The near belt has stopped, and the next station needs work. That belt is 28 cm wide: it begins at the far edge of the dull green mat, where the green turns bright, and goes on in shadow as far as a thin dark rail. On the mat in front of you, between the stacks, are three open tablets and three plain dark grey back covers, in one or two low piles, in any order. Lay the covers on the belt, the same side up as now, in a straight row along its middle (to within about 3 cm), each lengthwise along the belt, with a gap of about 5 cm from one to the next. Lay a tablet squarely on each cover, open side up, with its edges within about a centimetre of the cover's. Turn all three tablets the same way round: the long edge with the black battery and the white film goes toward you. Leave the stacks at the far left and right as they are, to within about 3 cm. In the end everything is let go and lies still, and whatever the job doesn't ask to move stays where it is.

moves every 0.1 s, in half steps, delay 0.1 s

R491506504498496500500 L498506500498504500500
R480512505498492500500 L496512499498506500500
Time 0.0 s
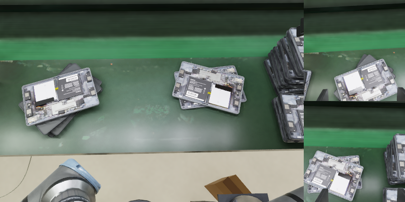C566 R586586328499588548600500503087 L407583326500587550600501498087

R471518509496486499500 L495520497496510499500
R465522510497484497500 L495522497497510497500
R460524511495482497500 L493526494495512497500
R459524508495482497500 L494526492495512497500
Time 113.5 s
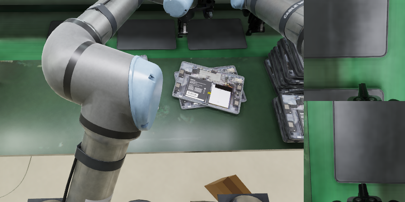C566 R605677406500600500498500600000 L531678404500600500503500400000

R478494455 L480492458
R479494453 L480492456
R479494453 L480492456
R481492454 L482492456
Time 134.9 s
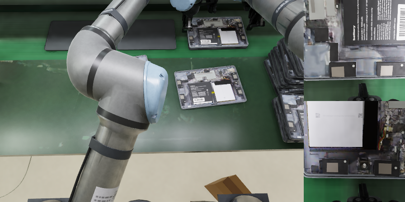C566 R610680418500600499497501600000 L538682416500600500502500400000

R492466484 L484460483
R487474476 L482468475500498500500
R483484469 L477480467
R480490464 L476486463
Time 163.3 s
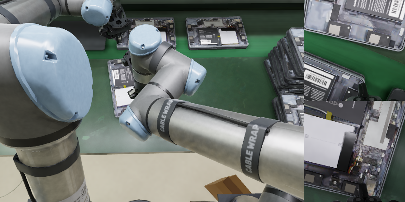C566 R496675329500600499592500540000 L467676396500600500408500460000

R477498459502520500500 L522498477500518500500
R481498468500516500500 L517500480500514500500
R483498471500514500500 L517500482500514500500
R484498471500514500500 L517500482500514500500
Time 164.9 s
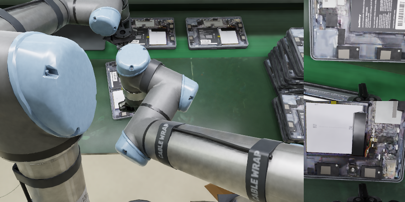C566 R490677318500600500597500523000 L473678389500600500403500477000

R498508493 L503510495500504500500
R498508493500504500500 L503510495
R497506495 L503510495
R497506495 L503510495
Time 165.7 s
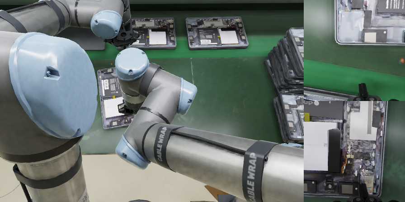C566 R489679317500600500598500521000 L474679388500600500402500479000

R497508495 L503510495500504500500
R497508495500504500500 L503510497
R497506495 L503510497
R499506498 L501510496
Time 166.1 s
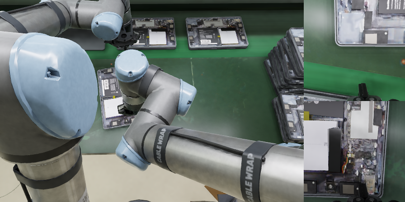C566 R489679317500600500598500520000 L474680388500600501402500480000

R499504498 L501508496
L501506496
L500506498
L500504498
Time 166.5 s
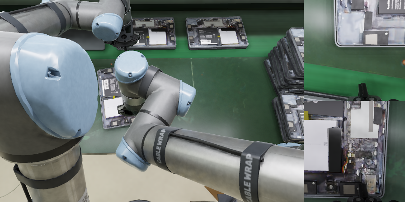C566 R489680316500600500598500519000 L475680388500600501402500481000

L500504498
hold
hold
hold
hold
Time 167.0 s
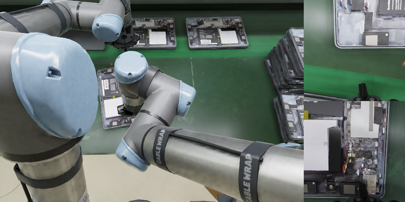C566 R489680316500600500598500519000 L475681387500600500402500481000

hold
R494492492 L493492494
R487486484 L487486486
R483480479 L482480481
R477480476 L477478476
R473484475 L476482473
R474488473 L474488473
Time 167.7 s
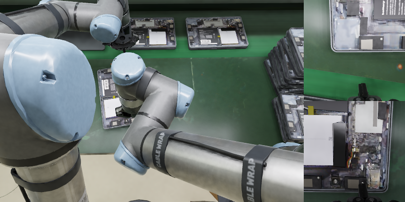C566 R487678314501600500598500519000 L473679385500600500402500481000

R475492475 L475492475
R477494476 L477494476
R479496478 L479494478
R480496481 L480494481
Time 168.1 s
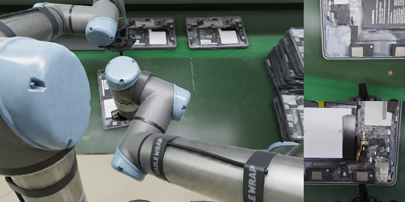C566 R484678310500600500598500519000 L470679381500600500402500481000

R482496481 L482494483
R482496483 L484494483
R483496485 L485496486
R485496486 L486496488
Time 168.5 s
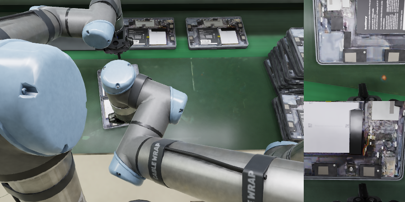C566 R482678308500600500598500519000 L468679379500600500402500481000

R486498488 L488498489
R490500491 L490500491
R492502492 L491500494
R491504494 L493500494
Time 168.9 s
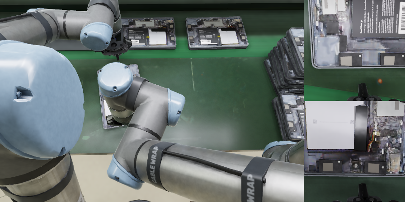C566 R481678307500600500598500519000 L467679378500600500402500481000

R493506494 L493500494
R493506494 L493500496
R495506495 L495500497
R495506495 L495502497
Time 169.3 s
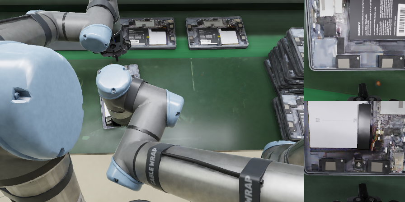C566 R480678306500600500598500519000 L466680377500600500402500481000

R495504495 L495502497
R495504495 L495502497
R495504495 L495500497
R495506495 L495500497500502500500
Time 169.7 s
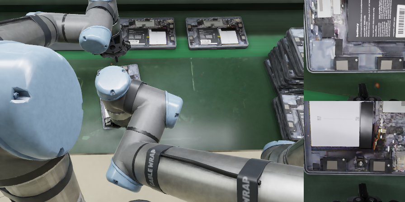C566 R479679305500600500598500519000 L466680376500600500402500481000

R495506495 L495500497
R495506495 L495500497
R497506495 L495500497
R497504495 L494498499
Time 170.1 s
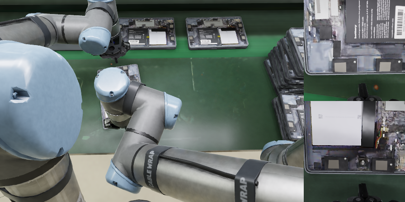C566 R479680305500600500598500519000 L465681376500600500402500482000

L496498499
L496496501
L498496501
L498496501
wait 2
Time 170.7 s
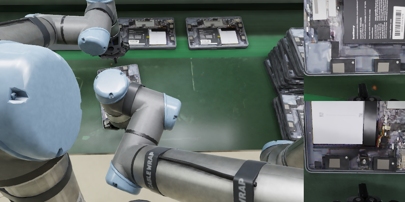C566 R478680304500600500598500519000 L465681376500600500402500482000

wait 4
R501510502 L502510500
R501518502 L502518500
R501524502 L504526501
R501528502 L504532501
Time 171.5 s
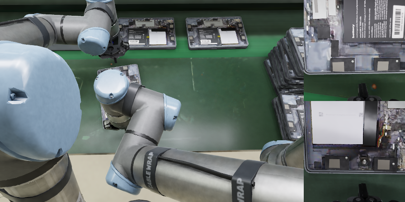C566 R478681304500600500598500519000 L465681376500600500402500482000

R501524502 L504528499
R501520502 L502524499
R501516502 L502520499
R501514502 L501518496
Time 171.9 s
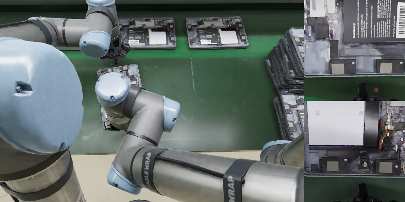C566 R478684304500600500598500519000 L465684376500600500402500482000

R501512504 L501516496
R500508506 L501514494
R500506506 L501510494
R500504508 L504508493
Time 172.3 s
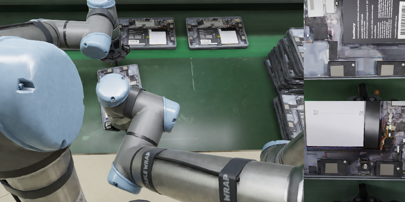C566 R478685305500600500598500519000 L465685376500600500402500482000

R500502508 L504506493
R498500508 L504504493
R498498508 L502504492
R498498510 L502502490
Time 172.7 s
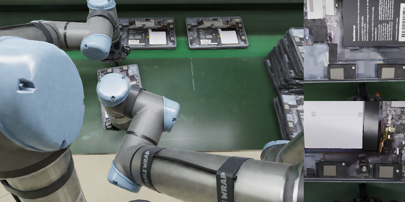C566 R479686305500600500598500519000 L465686375500600500402500482000

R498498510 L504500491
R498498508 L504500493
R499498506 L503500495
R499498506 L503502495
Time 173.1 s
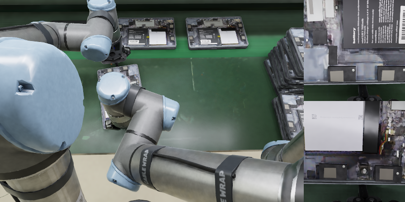C566 R478686306500600500598500519000 L465686374500600500402500482000

R499496506 L503504495
R499484506 L503492495
R499472506 L503482495
R497464505 L501474494
R497466505 L501476494
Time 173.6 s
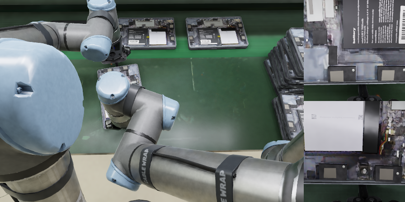C566 R479685306501600499598499519000 L465685374500600501402500482000

R497474505 L501484496
R497482505 L501490496
R497488505 L501496496
R496492507 L503498497
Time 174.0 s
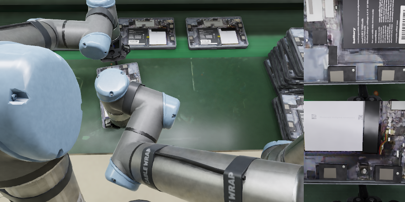C566 R479682306501600499598499519000 L465683374500600501402500482000

R496494507 L503500497
R496494507 L503500497
R497494505 L501502496
R497494505 L501502496
R497494505 L501502494
R497494505 L501502494
R497494505 L501502496
R497494505 L501502496
R497494505 L501502496
R497494505 L501502496
R496490517 L500496506
R497486528 L498492516498498500500
R497482538 L496488526
R497480545502498500500 L492486533498496500500
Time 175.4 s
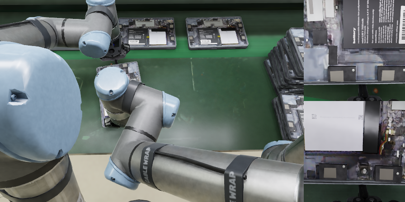C566 R478681307501600499598500519000 L465681376500600501402500481000

R498478549 L491486535
R498476549502496500500 L489484536498494500500
R498474551502494500500 L489484536498494500500
R498474551502494500500 L486484538498494500500
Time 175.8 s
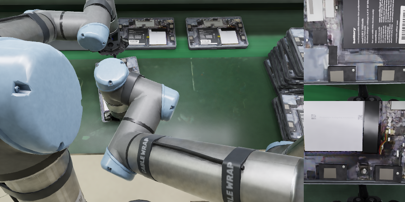C566 R478679312501600499598499520000 L464679380500600501402500479000

R498474551502494500500 L487484536498494500500
R497480553502492500500 L484488537498492500500
R497486553501492502500 L482494539498492500500
R499490555501492502500 L482498539498492500500
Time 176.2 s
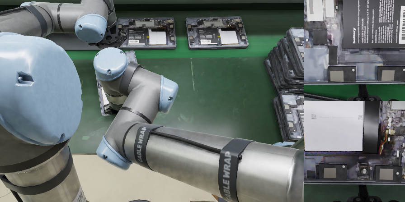C566 R478677317501600500597499523000 L462677385500600501403500477000

R499494555501490502500 L480502538498490500500
R499494555500490500500 L478504538498490500500
R497494555500490500500 L476504537498490500500
R497496555500490500500 L476504537498488500500
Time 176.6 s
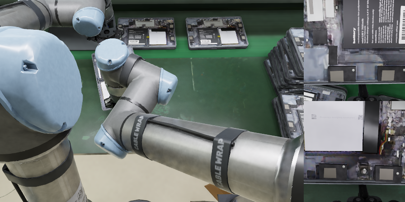C566 R478676323501600499596500527000 L459676390500600501404500473000

R497496555502488500500 L474504537498488500500
R497496555502488500500 L474506537498488500500
R497496555502488500500 L473506534498488500500
R499496555502488500500 L471506534498486500500
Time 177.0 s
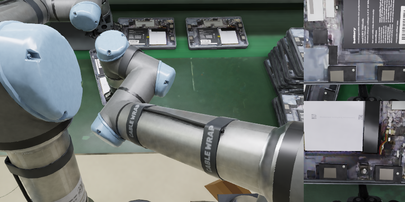C566 R478676329501600499595500532000 L456676395500600501405500468000

R499496555502486500500 L471504534498486500500
R499496555501486502500 L469504533498486500500
R496494557501486502500 L469504533498486500500
R496494557501486502500 L469504532498486500500
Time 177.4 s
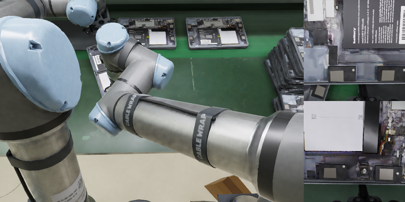C566 R478676335501600500593500537000 L452676400500600501407500463000

R497494555502484500500 L467506531498484500500
R497496555500484500500 L466506529498484500500
R497496555500484500500 L466506529498484500500
R496496557502484500500 L464506528498482500500
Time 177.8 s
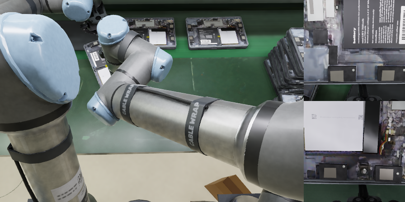C566 R478676341501600499590500543000 L448676404500600501410500457000

R494496556502484500500 L465504526498482500500
R494496556501484502500 L463504526498482500500
R494494556501482502500 L463504524498482500500
R494494556501482502500 L461506523498482500500
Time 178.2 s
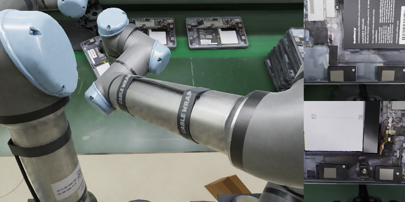C566 R477676347501600499587500550000 L443676407500600501413500450000

R495494554501482502500 L462506521498482500500
R493494554502482500500 L462506521498482500500
R492496556502480500500 L462506519498482500500
R490496555502480500500 L460506519498482500500
